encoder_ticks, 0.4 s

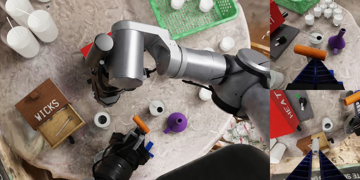R joints -62 -19 39 -91 -56 94 73, 376 61 197, 5 27 -96, -99 16 -1, 18. L joints -16 47 -69 -119 -15 28 47, 242 -22 74, 45 -70 -55, -84 -54 -1, 3. Camera 184 30 1044, 18 -8 -98, -41 -91 0
1344,1832,2487,1008,1414,3113,2878,18,1864,2586,1260,698,1879,2362,2585,3

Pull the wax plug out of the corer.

1344,1832,2487,1008,1414,3113,2878,0,1873,2573,1263,726,1868,2340,2583,0
